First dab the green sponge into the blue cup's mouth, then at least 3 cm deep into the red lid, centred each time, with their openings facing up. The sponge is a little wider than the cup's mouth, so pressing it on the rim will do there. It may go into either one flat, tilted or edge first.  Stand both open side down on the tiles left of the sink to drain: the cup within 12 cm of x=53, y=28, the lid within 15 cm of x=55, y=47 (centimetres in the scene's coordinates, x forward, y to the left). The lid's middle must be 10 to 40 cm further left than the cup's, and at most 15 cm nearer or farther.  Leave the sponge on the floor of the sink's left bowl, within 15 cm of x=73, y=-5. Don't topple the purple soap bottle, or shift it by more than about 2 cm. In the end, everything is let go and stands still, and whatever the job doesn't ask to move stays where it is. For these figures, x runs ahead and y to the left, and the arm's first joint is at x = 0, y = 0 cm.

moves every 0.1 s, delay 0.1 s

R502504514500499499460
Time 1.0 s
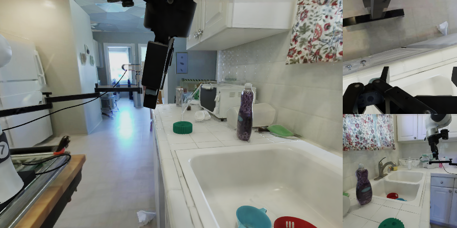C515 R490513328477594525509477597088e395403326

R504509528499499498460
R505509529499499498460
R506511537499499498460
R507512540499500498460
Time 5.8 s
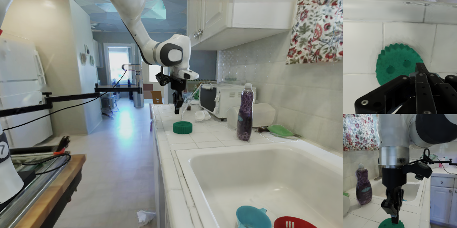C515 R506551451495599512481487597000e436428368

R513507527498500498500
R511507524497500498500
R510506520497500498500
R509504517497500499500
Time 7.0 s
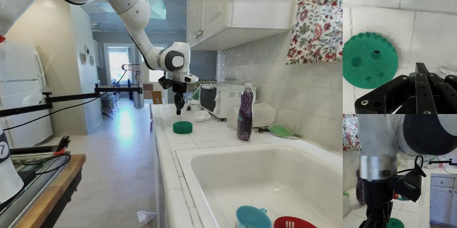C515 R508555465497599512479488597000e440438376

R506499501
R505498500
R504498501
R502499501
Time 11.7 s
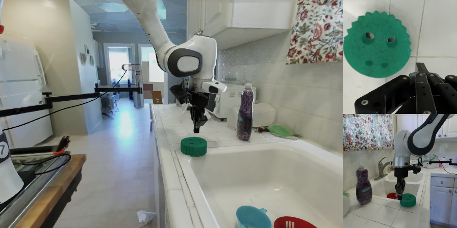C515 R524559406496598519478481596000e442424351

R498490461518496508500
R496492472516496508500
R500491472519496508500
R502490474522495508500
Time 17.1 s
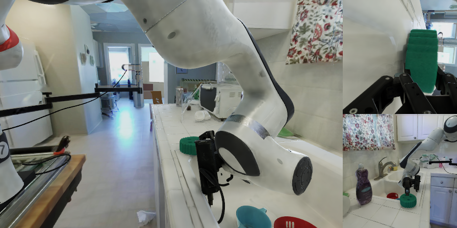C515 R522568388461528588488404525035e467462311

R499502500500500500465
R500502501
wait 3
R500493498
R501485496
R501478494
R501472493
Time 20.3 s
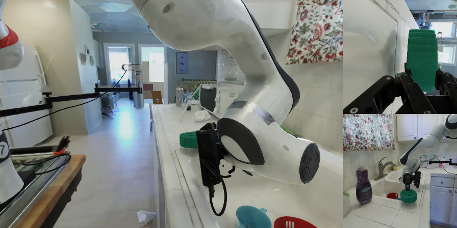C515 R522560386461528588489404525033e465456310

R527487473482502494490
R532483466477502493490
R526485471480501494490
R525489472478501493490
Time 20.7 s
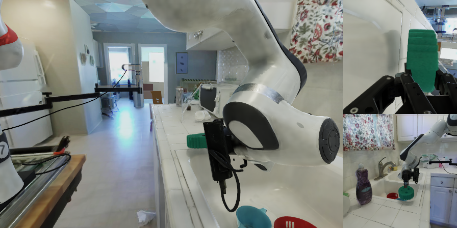C515 R529557380465540585486409538033e463451311

R526496473476502493490
R526504473472502492490
R526506473471502492490
R524511476470502492490
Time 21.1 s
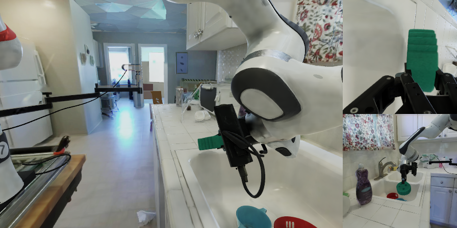C515 R538556372471560575482420557033e460444315

R522514477470503492490
R520519479471503492490
R519522479471503492490
R518523479471503491490
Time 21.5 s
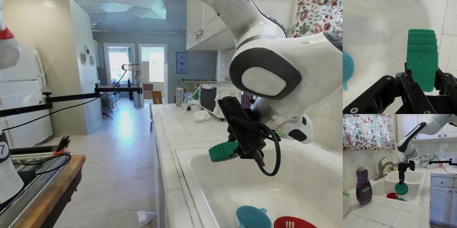C515 R545560365479580556479440577033e459440323

R519523479471503491490
R519521480471503491490
R519520480471503492490
R519519481473503492490
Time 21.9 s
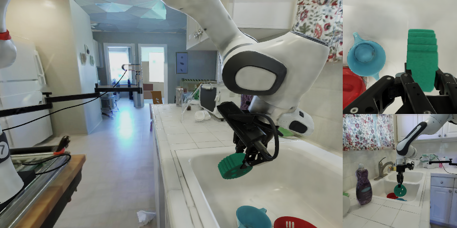C515 R551568359488594532478466591032e459440331

R519518483475503492490
R517516485479502493490
R516516487482501494490
R514515489485501495490
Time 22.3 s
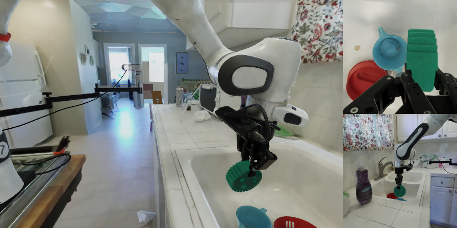C515 R555572355495599510480489597032e459440339

R514513490487501496490
R514511492488500496490
R515510493489500496490
R515508496492499496490
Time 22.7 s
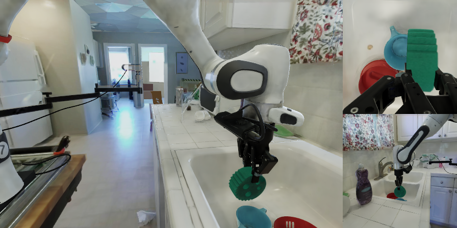C515 R556575352497600500482500598032e459442343

R516508496492499496490
R516508496491499496490
R515507496492499497490
R514506499494499498490
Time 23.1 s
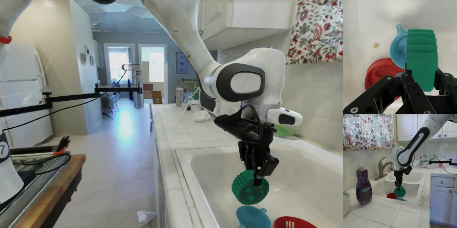C515 R557576351500600494483506598032e460443346

R513504500495499498490
R512503500496499498490
R511502499496498498490
R511502500497498498490
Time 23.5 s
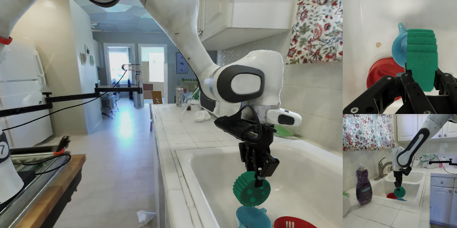C515 R558577350500600492484508598032e460444347

R509503501497499499490
R507503501
R504502501
hold
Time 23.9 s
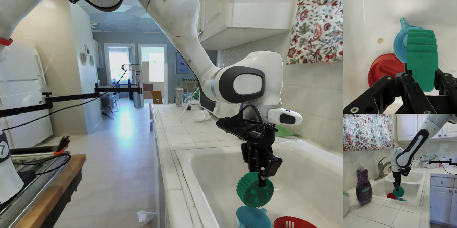C515 R560578351502599489483511598032e461446348

hold
R498498498
R497498499
R497498500
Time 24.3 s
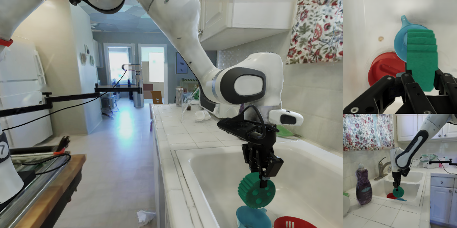C515 R561578351502599489483512598031e461447349

R496499500
R497498500
R497498500
R498498500
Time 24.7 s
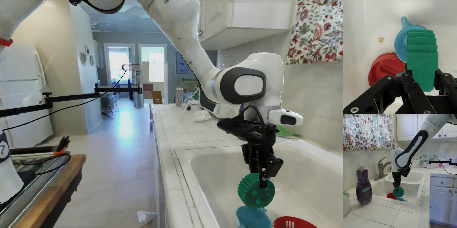C515 R561578350502599488483512598031e461447349

R498498501
R499498501
R499507498
R498517496
R498527494
R498534494501500500490
R500536495
R504528498502499498490
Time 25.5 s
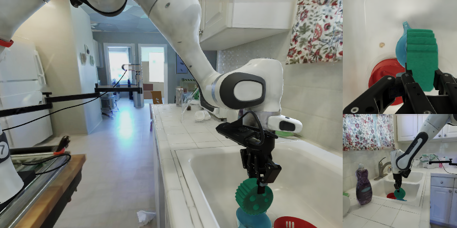C515 R559583348499599488483512598031e462449349

R507524501503499497490
R509520503503499497490
R509519503503499497490
R509519503502499497490
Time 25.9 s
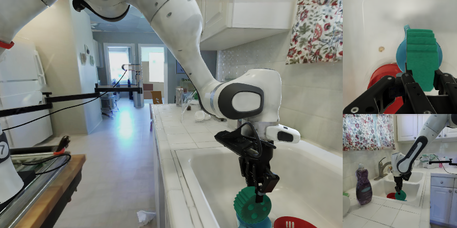C515 R558588347499599488483512598031e464452348

R509519503502499497490
R509520503502499497490
R508519504503499497490
R508518504503499498490
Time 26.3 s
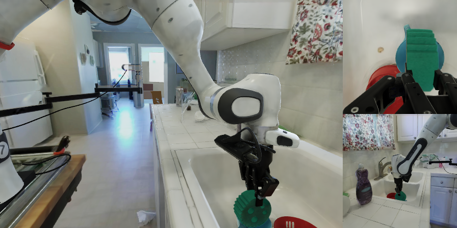C515 R558591347499599487483512598031e464454349

R508515504503499498490
R508512503503499498490
R508510503502499498490
R507509503502499498490
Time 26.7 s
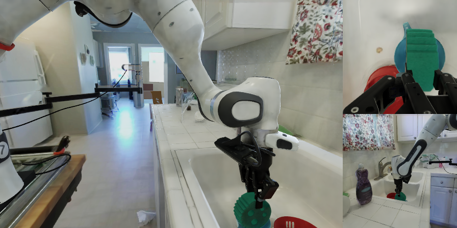C515 R558593348499599488483512598031e465455348

R507509503502499498490
R506509503502499498490
R505509502502499498490
R504507502
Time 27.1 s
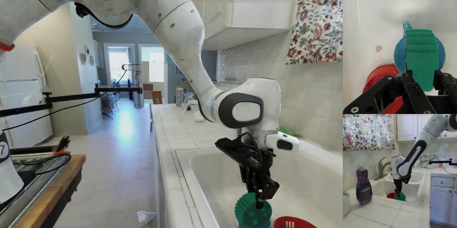C515 R559594348500599488483512598030e465456348

R503504501
R502501501
hold
hold
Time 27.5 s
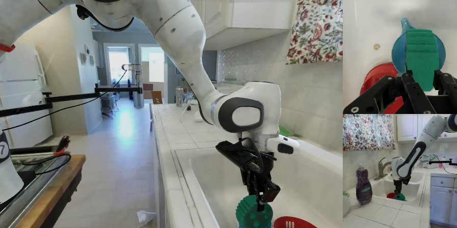C515 R560595348501599489482511598030e466458348

hold
hold
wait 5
R499485500
R499471499
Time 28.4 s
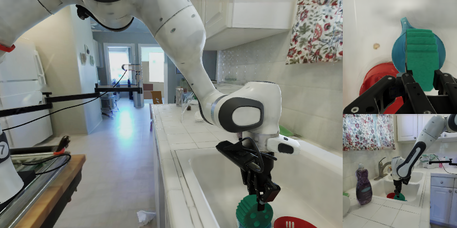C515 R560595348502599490482511598030e466457348

R504458495500498499490
R507449490499496498490
R514459482497491497490
R521472476496487495490
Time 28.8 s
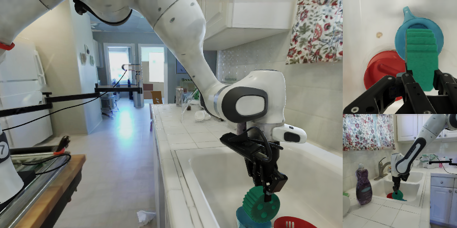C515 R565586348506599491480510597030e465454347

R516486478496489496490
R525498480495488495490
R534504484495486493490
R534506489495488494490
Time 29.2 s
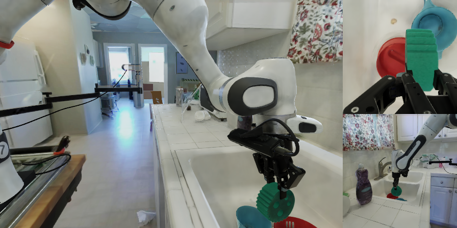C515 R571581343512599490470513594030e465452345

R535512492495489494490
R536517494496490494490
R529520496497492495490
R522522496497495497490
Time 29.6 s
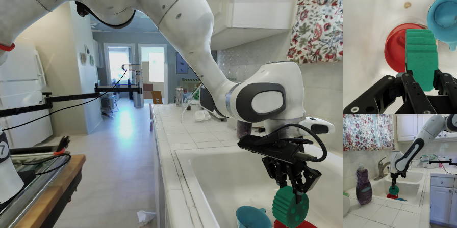C515 R579583341518598489461518590030e467458343

R516527496498497498490
R513529496498498498490
R511523497498498498490
R510522497498498498490
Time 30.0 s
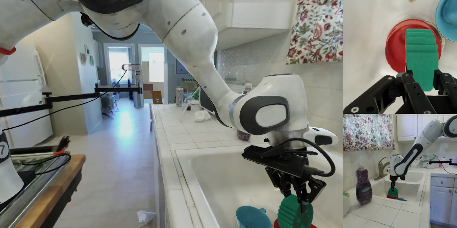C515 R582590340520597488460519589030e469465343

R509520497
R509518497
R508516497
R508514498
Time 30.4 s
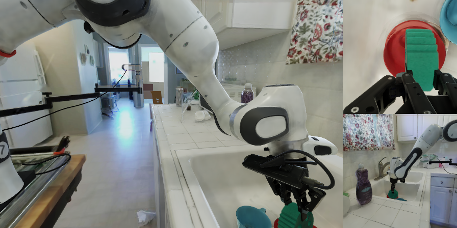C515 R583595339520597488459519589030e470470343

R507510498
R507510499
R506511498
R506512498
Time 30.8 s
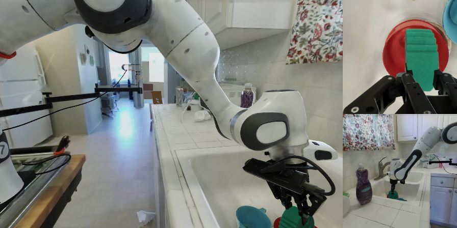C515 R584598339520597488459520589030e471472342

R506512498
R505509498
R505506499
R505504499
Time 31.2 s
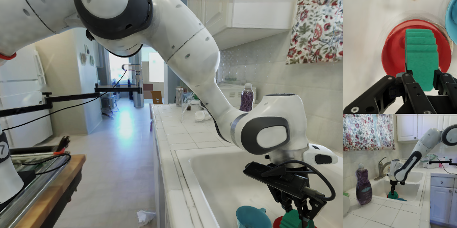C515 R584600338520597488459520589030e471475342

R505502500
R504502500
R503502499
R502502499
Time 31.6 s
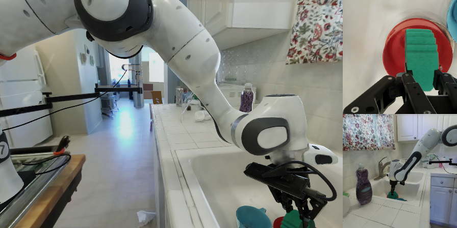C515 R584600338521597488458520589030e471475342

R502502499
hold
hold
hold
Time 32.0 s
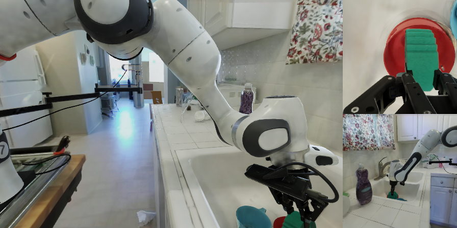C515 R585601338521597487458521588030e471476341

hold
hold
hold
hold
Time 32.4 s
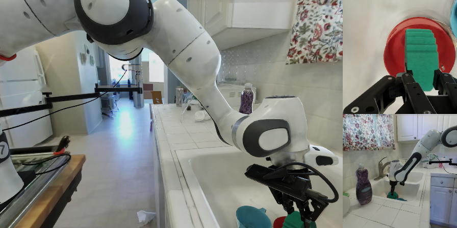C515 R585601338521597487458521588030e471476341

R498485502
R497471504
R496452507
R492438510500499501490
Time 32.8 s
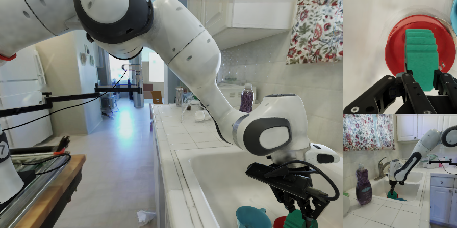C515 R587598338523597487459522588030e471475342

R491450517497494501490
R489468523494489502490
R487490530491483501490
R488505533489479500490
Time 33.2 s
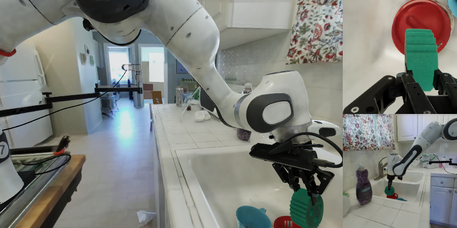C515 R590585344527595487454525585030e470468344

R490508533488477498490
R493507530487476497490
R496507527486476496490
R497507525486475495490
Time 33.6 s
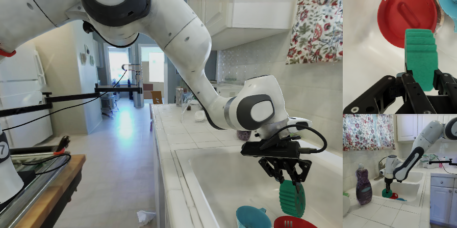C515 R589587356533593484439534571030e468468350

R499509523486475495490
R500511522486475495490
R503518519487476495490
R506521516488478495490
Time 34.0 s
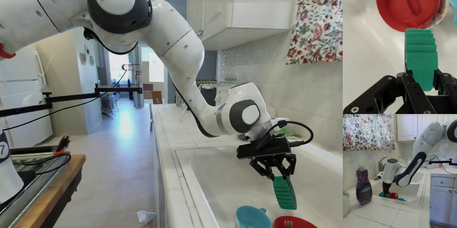C515 R589591365542589482426545551030e467471355

R507518509490484496490
R509517504492488497490
R510515501494491497490
R511513500495493498490
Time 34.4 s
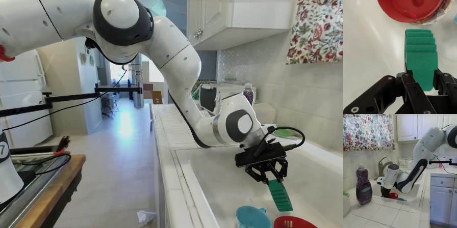C515 R589598369547587483421549536030e467477358

R510512499495494498490
R510510500495495498490
R509506499496496498490
R508505498496496498490
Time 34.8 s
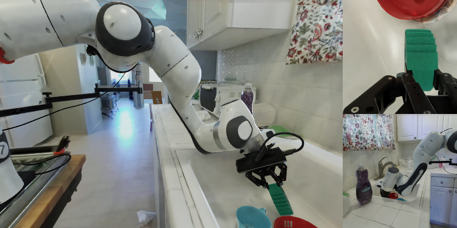C515 R590602370548586483420551533030e467483358

R507505498497497498490
R506506497497497499490
R505505497497497499490
R505503497497498499490
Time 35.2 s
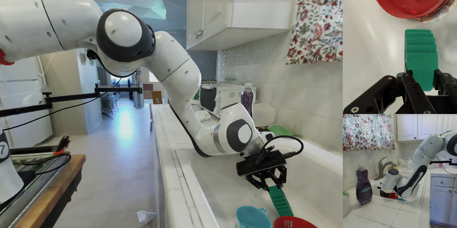C515 R590605370549586483420551531030e468485358

R505501497498498499490
R505499497498498499490
R504499496498498499490
R504499496498498499490
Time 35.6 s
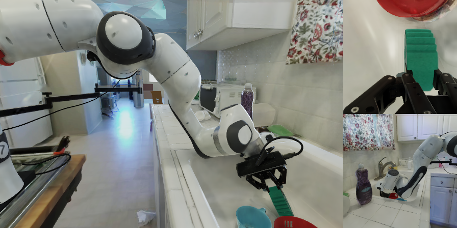C515 R591605370549585483420552531030e468487358

R504499496498498499490
R503500496
R502500498
hold
hold
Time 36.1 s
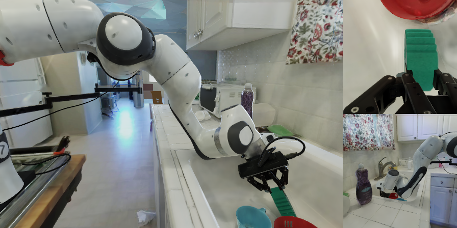C515 R592605369550585482420553529030e468487358

hold
hold
hold
hold
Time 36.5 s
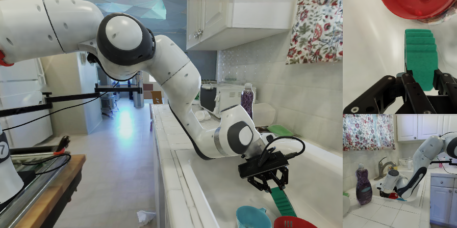C515 R592605369550585482420553528030e467488358

hold
hold
hold
R499500500500500501540
R499500500500500501540
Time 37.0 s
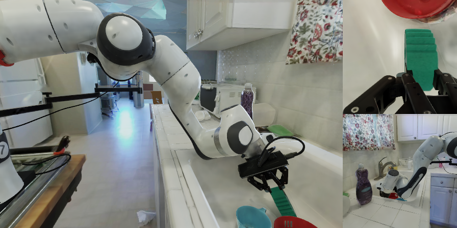C515 R592605369550585482420553529030e467488358

R499500500500500501540
R499500500500501501531
R499500500500501501522
R499500500500501501513
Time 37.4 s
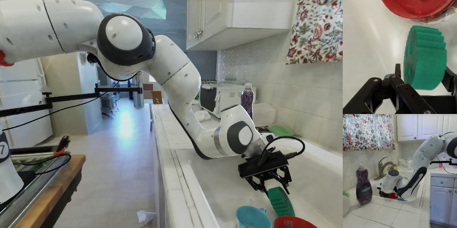C515 R592605369550585482420553528062e467488358

hold
hold
hold
hold
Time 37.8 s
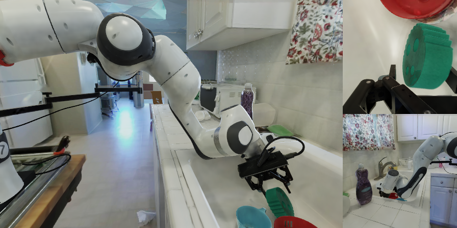C515 R592605369550585482420553529070e467488358

hold
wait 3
R493487502
R485475504
R477467501497498502500
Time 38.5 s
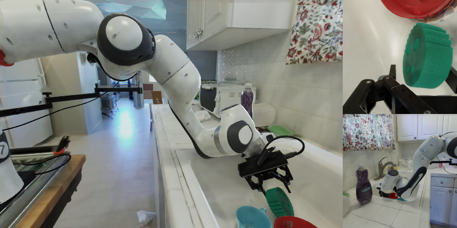C515 R592605370549585482420553529070e467486359

R469462498495496504500
R467472485489492508500
R467484472485489511500
R469494462482487514472
